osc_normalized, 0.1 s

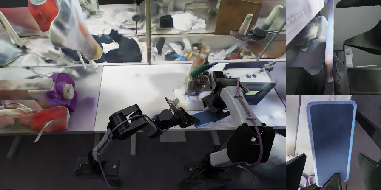R 254 -301 142, 9 -32 -94, -94 -35 2, 87. L 226 -230 108, 35 -94 -1, -20 -9 98, 9. Camera -162 23 889, 57 4 -82, 4 -100 -2

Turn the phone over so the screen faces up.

[0.000, 0.000, 0.000, 0.000, 0.000, 0.000, -1.00, 0.001, -0.001, 0.002, 0.003, -0.008, 0.008, 1.00]
